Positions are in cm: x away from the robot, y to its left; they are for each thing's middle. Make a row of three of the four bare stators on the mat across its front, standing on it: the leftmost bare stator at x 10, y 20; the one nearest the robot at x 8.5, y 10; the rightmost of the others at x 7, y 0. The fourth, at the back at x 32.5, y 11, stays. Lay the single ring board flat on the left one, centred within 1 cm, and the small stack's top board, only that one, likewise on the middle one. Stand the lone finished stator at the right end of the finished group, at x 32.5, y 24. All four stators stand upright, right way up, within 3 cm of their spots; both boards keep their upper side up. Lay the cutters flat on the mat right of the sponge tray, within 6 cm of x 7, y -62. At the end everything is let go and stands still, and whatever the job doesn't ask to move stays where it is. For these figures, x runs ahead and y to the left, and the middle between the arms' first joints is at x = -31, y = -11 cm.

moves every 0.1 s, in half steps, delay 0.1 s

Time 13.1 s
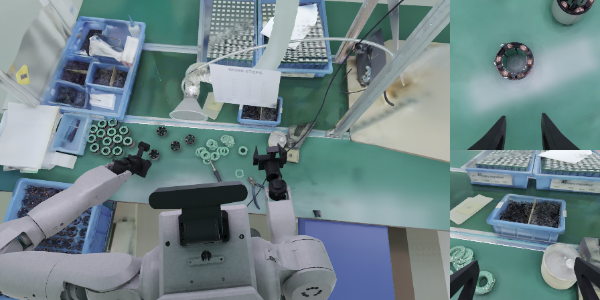C570 R540789357492533594600498509089e548782198 L408815346520589541591499458032e336722246

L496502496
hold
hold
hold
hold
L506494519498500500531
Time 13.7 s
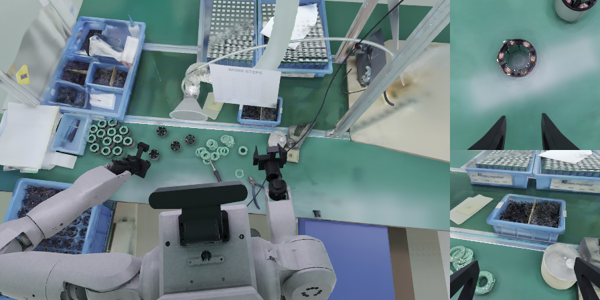C570 R540789357492533594600498509089e548782198 L407815346519589540591500458032e336723246

L509490535496500500531
L508490539498500500518
L520486544
L517496532
L512504525498500500500
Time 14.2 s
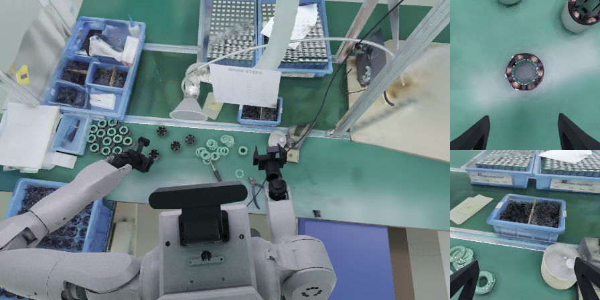C570 R540789357492533594600498509089e548782198 L407815352518591539591500458062e338725250

L510504521
L510502519
L510500517e504498522
L508500517e504494524
L508494523
